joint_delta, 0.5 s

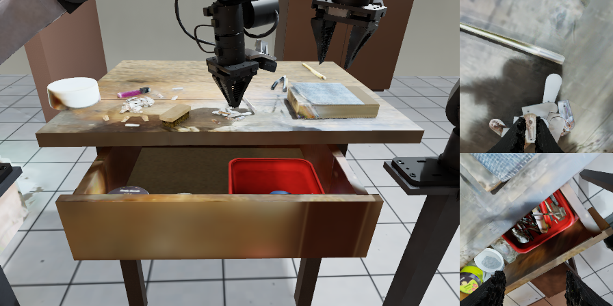R joints 52 77 67 -76 0 93, 142 -219 146, 5 6 -100, -66 -75 -8, 45. L joints -62 146 133 -71 0 -1, 244 -55 30, 6 -10 -99, -88 -48 0, 10. Camera -409 1 279, 87 -7 -50, -6 -100 2

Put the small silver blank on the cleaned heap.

R500500500500500500501 L501508474526503501494
